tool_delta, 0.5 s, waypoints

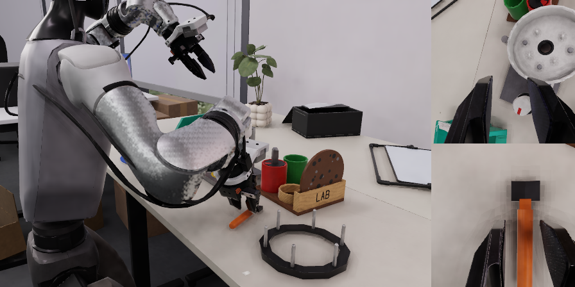R 56 307 616, 27 88 40, 83 1 -56, 28. L -21 86 860, 63 77 -10, -58 38 -72, 28. Camera 327, 0 29 96, 100 0 0

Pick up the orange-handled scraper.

R500501507499500500497 L500500500500500500501
